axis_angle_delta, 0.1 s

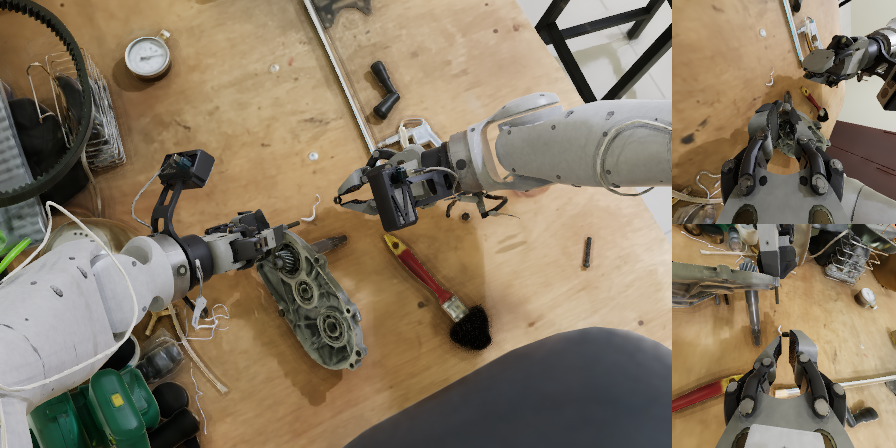R 448 -110 64, 26 87 -42, 95 -14 29, 9. L 440 -5 86, 8 -77 -63, -43 -60 68, 8. Camera 194 28 1017, 23 -11 -97, -44 -90 0

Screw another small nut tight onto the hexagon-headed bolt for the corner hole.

right position: 0.0 1.6 -0.7; gripper: 0.0
left position: 0.0 0.0 0.0; gripper: 0.0
